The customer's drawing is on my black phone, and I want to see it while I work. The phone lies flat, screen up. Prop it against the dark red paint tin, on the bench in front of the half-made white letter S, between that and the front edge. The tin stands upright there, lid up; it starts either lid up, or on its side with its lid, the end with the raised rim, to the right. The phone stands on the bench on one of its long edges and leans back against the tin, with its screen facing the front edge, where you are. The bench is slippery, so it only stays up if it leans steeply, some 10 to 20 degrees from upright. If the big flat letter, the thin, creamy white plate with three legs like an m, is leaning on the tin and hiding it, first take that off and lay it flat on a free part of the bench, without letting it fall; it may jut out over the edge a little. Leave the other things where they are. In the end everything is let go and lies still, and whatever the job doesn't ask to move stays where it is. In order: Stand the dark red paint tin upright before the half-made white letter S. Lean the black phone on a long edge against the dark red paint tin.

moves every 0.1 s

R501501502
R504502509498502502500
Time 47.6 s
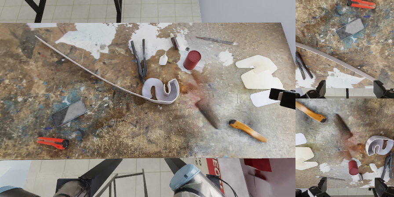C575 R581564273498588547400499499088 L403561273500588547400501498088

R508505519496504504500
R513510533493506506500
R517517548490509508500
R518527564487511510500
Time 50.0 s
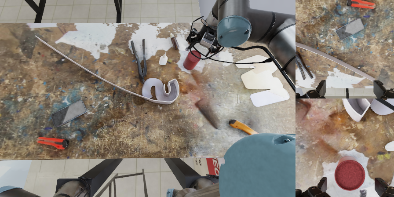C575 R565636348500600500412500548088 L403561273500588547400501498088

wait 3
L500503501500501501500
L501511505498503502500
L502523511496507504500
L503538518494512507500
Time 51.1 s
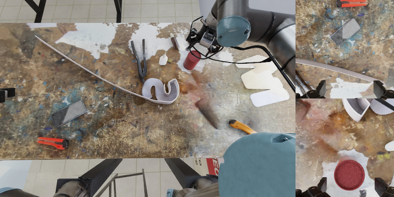C575 R565636348500600500412500548088 L404579280499592538402491518088

L499609522483534513500
L496616515482536512500
L493620508481538511500
L491620499481538509500
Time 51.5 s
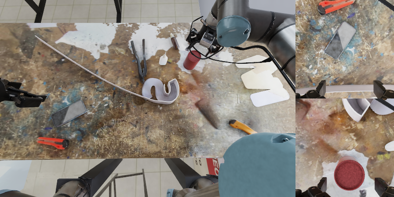C575 R565636348500600500412500548088 L404606285498597525413486547088

L490617491482538507500
L489611484483536505500
L489603479484534503500
L489592475485531502500
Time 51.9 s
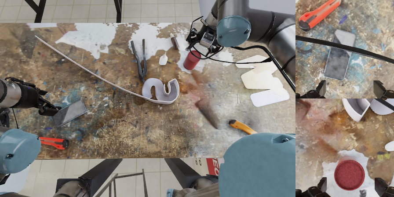C575 R565636348500600500412500548088 L401630283499599512430490570088

L490578475487527501500
L492563477490522500500
L494545482493516500500
L496529488495510499500
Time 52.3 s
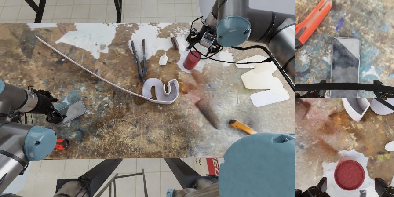C575 R565636348500600500412500548088 L399649277500600502448498585088

L497517492497506500500
L499509496498503500500
L499505498
L500502499
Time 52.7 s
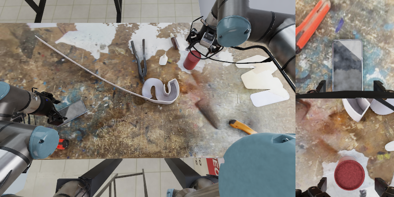C575 R565636348500600500412500548088 L399652275500600500451500587088

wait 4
R499506500 L500506499
R499512500 L499511499
R498518499 L499516499
R498519499 L499515500
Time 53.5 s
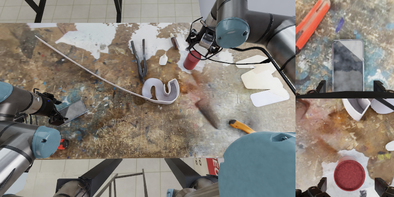C575 R565638348500600500412500548088 L399654275500600500451500587088

R498521499 L499517500
R498522499 L499518499
R498524499 L499520499
R498525499 L499521499501499500500
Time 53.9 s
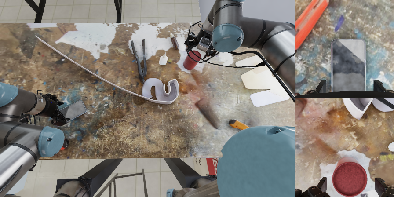C575 R565643348500600500412500548088 L398658275500600500451500587088

R498526499 L499522499
R499525499 L499521499
R499525499 L499521500
R499521499 L499518500
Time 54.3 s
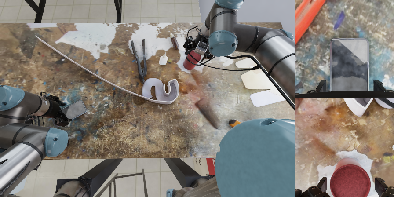C575 R565648348500600500412500548088 L398664274500600500451500587088

R499518499 L500515500
R499514499 L500511500
R499510499 L500508500
R499508499 L500506500
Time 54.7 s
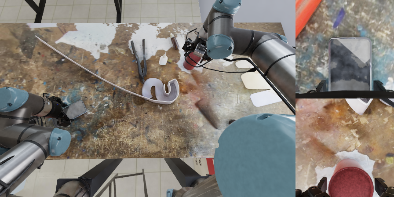C575 R565651348500600500412500548088 L398667274500600500450500587088

R499506500 L500504501
R499504500500500500462 L500502501500500500468
R499503500500500500462 L500501501500500500468
R499502499500500500462 L500500501500500500468
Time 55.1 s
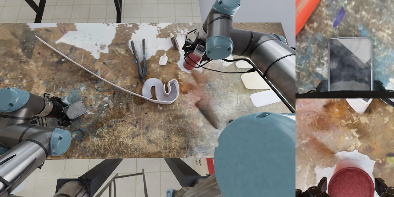C575 R565652348500600500412500548083 L398668274500600500450500587083

R499502499
R499502499500500500471 L500499501500500500477
R499501499500500500477 L500499501500500500478
R499495498500500500477 L500494500500500500478
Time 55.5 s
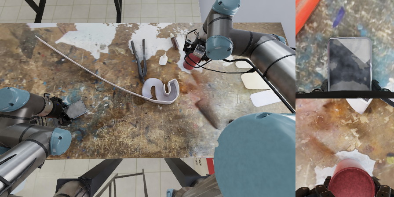C575 R565652348500600501412500548073 L398667274500600500450500587077

R499489497499500500477 L500489500500500500478
R499484496 L500484500
R499478496 L500480500
R500474497 L500479500
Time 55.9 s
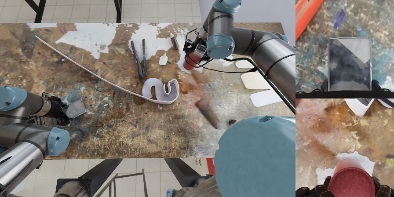C575 R565650347500600499412500548073 L398664274500600500450500587077

R500473496 L500478500
R500472495 L500478500
R500472495 L500477500
R501472494 L500477500
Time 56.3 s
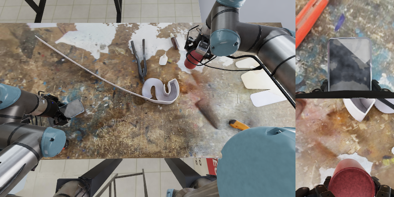C575 R564644345500600499412501548073 L398659274500600500450500587077

R501472494 L500477500
R501477496 L500482500
R501477496 L500482500
R501477495 L500482500
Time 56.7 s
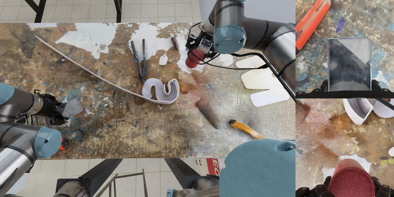C575 R564640344500600499412501548073 L398655274500600500450500587077

R501476495 L500480500
R501474494 L500479500
R502473494 L500478500
R502473494 L500478500
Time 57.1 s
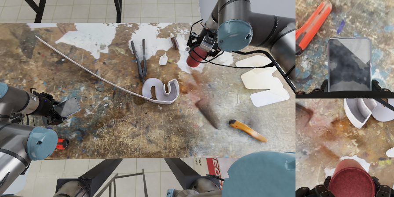C575 R564634342500600499412501548073 L398650274500600500450500587077

R502478495 L500482500
R501483497 L500487500
R501489498 L500492500
R501492500 L500496500
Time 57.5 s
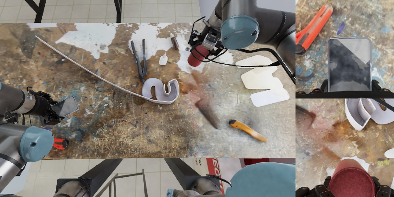C575 R564631341500600499412501548073 L398647274500600500450500587077

R501494500 L500498500
R501495501
R501496501
R501497501
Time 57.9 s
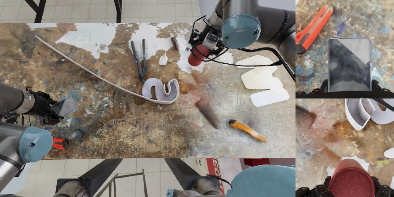C575 R564629341500600500412500548073 L398646274500600500450500587077

hold
hold
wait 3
R495501494
R480498479
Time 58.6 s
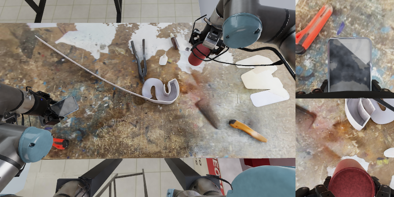C575 R564629341500600500412500548073 L398646274500600500450500587077

R458496455
R434494427
R416496397
R430498412
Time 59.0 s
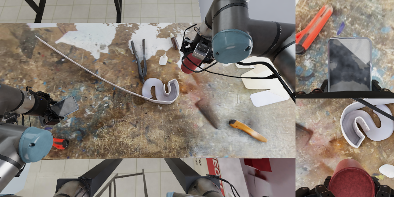C575 R551627327500600500412500548073 L398646274500600500450500587077

R426502392
R426509376
R442509397
R443516382
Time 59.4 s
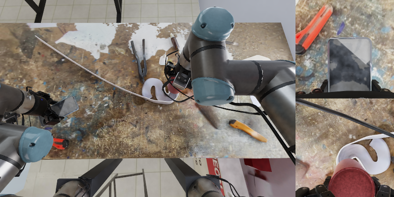C575 R534628300500600500412500548073 L398646274500600500450500587077

R449522376
R462519401
R466523398
R474524409
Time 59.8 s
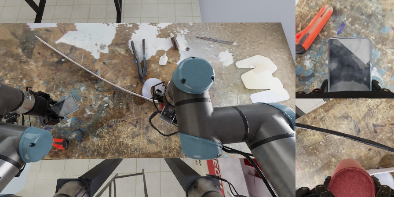C575 R524633275500600500412500548073 L398646274500600500450500587077

R480521424
R487516446
R492511466
R496506482
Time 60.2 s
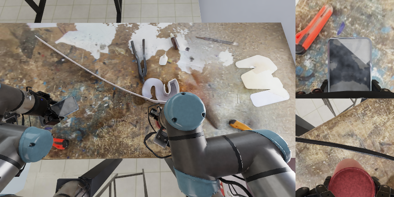C575 R521637260500600500412500548073 L398646274500600500450500587077

R498504491
R499502495
R499502497
R499501498
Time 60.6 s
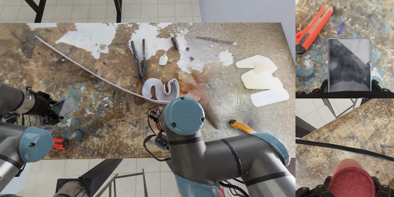C575 R520637259500600500412500548073 L398646274500600500450500587077

hold
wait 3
R500505501
R500511501
R500516501
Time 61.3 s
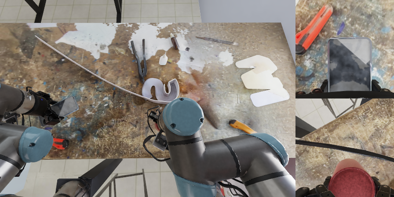C575 R520638258500600500412500548073 L398646274500600500450500587077

R500519500
R500519500
R501517500
R501516500
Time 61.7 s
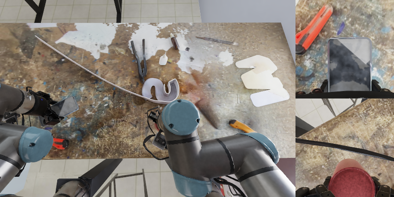C575 R520642259500600500412500548073 L398646274500600500450500587077

R501515500
R501514500
R500513500
R500512500
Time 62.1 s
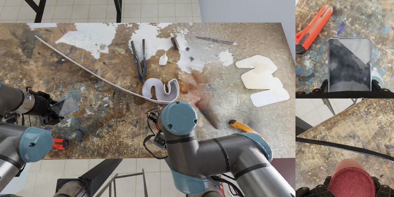C575 R520646259500600500412500548073 L398646274500600500450500587077

R500511500
R501509500
R501508500
R501507500
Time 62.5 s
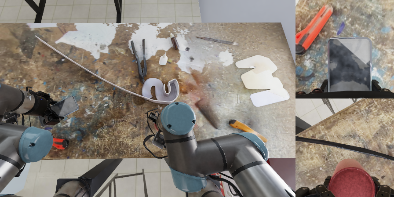C575 R520648259500600500412500548073 L398646274500600500450500587077

R501507500
R500506500
R500506500
R500506500
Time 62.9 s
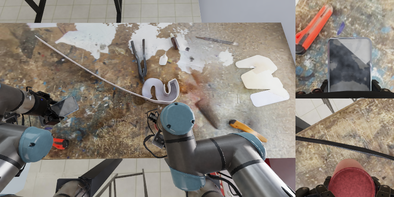C575 R520649259500600500412500548073 L398646274500600500450500587077

R501505500
R501505500
R501505500
R501505500
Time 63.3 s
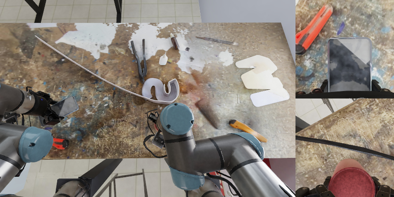C575 R520650259500600500412500548073 L398646274500600500450500587077

R500505500
R500505500
R500505500
R501505500
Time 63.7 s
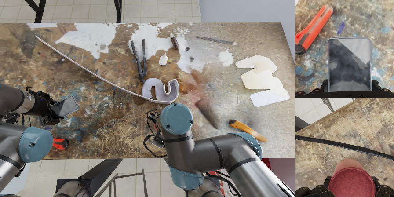C575 R520651259500600500412500548073 L398646274500600500450500587077

R501505500
R501504500
R501502500
R501502500
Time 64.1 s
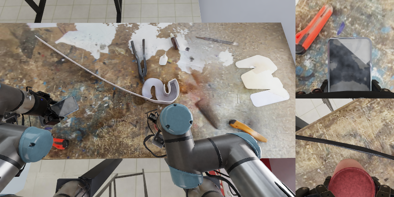C575 R520652259500600500412500548073 L398646274500600500450500587077

R501501500
hold
R500500500500500500515
R500500499500500500515
R500500499500500500515
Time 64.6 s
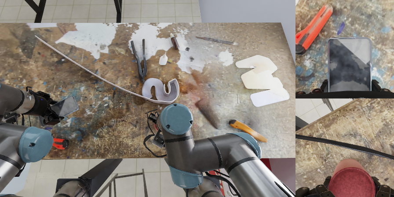C575 R520652259500600500412500548073 L398646274500600500450500587077

R500500499500500500515
R500500499500500500515
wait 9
R500494500
R500488500499501500500
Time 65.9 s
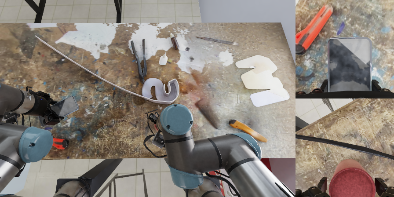C575 R520652258500600500412500548088 L398646274500600500450500587077

R500482500
R500483501
R500481501496507501500
R500480500492513501500
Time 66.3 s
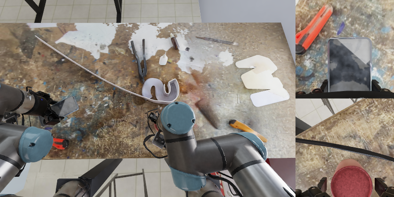C575 R520648258500600498413501549088 L398646274500600500450500587077

R500478500489519502500
R500477500487523502500
R499476500486525502500
R499476500485526502500
